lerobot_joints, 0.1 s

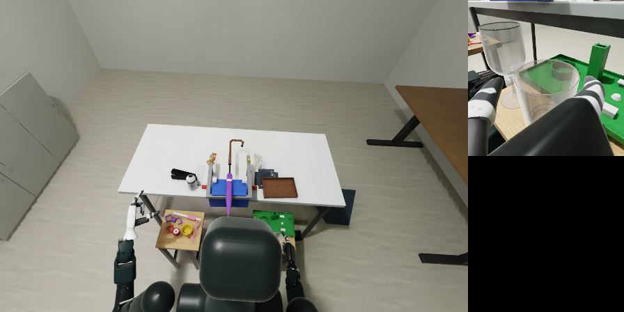R joints 8 -14 2 18 -15 -17 -17, 360 -228 -78, 68 72 -16, 73 -69 -2, 85, tips 13 43 188, 31 144 187, 7 87 132, -14 98 127, -34 112 121. L joints 6 34 28 -25 -14 0 -1, 349 386 274, 64 -71 30, 63 71 32, 99, tips 5 68 195, -8 167 190, 15 94 146, 37 102 140, 57 114 132. Camera -41 1 1134, 62 4 -78, 10 -99 2
{"right_j1.pos": 8.3, "right_j2.pos": -14.1, "right_j3.pos": 2.4, "right_j4.pos": 17.8, "right_j5.pos": -15.4, "right_j6.pos": -17.1, "right_j7.pos": -16.7, "right_grip.pos": 87, "right_thumb_x.pos": 12.8, "right_thumb_y.pos": 43.4, "right_thumb_z.pos": 188.3, "right_index_x.pos": 30.9, "right_index_y.pos": 144.0, "right_index_z.pos": 186.9, "right_middle_x.pos": 7.1, "right_middle_y.pos": 87.2, "right_middle_z.pos": 131.5, "right_ring_x.pos": -14.5, "right_ring_y.pos": 98.2, "right_ring_z.pos": 126.8, "right_little_x.pos": -33.7, "right_little_y.pos": 112.3, "right_little_z.pos": 121.1, "left_j1.pos": 5.7, "left_j2.pos": 33.6, "left_j3.pos": 28.4, "left_j4.pos": -24.6, "left_j5.pos": -14.1, "left_j6.pos": -0.1, "left_j7.pos": -1.0, "left_grip.pos": 100, "left_thumb_x.pos": 5.1, "left_thumb_y.pos": 68.0, "left_thumb_z.pos": 195.4, "left_index_x.pos": -7.7, "left_index_y.pos": 166.8, "left_index_z.pos": 190.3, "left_middle_x.pos": 15.2, "left_middle_y.pos": 93.6, "left_middle_z.pos": 145.7, "left_ring_x.pos": 37.0, "left_ring_y.pos": 102.3, "left_ring_z.pos": 139.8, "left_little_x.pos": 57.2, "left_little_y.pos": 113.7, "left_little_z.pos": 131.5}

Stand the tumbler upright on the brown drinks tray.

{"right_j1.pos": 7.6, "right_j2.pos": -13.8, "right_j3.pos": 2.7, "right_j4.pos": 18.1, "right_j5.pos": -16.2, "right_j6.pos": -16.7, "right_j7.pos": -17.1, "right_grip.pos": 52, "right_thumb_x.pos": 11.3, "right_thumb_y.pos": 54.4, "right_thumb_z.pos": 189.5, "right_index_x.pos": 27.6, "right_index_y.pos": 134.7, "right_index_z.pos": 188.1, "right_middle_x.pos": 7.1, "right_middle_y.pos": 87.2, "right_middle_z.pos": 131.5, "right_ring_x.pos": -14.5, "right_ring_y.pos": 98.2, "right_ring_z.pos": 126.8, "right_little_x.pos": -33.7, "right_little_y.pos": 112.3, "right_little_z.pos": 121.1, "left_j1.pos": 5.7, "left_j2.pos": 33.6, "left_j3.pos": 28.4, "left_j4.pos": -24.6, "left_j5.pos": -14.1, "left_j6.pos": -0.1, "left_j7.pos": -1.0, "left_grip.pos": 99, "left_thumb_x.pos": 5.1, "left_thumb_y.pos": 68.0, "left_thumb_z.pos": 195.4, "left_index_x.pos": -7.7, "left_index_y.pos": 166.8, "left_index_z.pos": 190.3, "left_middle_x.pos": 15.2, "left_middle_y.pos": 93.6, "left_middle_z.pos": 145.7, "left_ring_x.pos": 37.0, "left_ring_y.pos": 102.3, "left_ring_z.pos": 139.8, "left_little_x.pos": 57.2, "left_little_y.pos": 113.7, "left_little_z.pos": 131.5}
